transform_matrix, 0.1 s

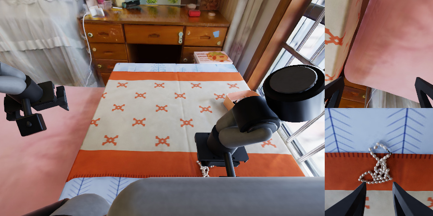R 223 -68 62, 1 -1 -100, 2 100 -1, 33. L 361 400 106, 23 10 -97, -43 90 -1, 89. Base. Camera 65 61 438, 69 -1 -73, -1 -100 0
right matrix: -1.000 0.024 0.008 0.223 0.024 1.000 -0.009 -0.068 -0.008 -0.009 -1.000 0.062; gripper: 0.033
left matrix: -0.873 -0.431 0.227 0.361 -0.419 0.902 0.100 0.400 -0.248 -0.008 -0.969 0.106; gripper: 0.089
base: 0.000 0.000 0.000

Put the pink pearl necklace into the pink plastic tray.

right matrix: -1.000 0.021 0.003 0.221 0.021 1.000 -0.002 -0.066 -0.003 -0.002 -1.000 0.049; gripper: 0.035
left matrix: -0.873 -0.430 0.229 0.361 -0.419 0.903 0.099 0.400 -0.250 -0.009 -0.968 0.106
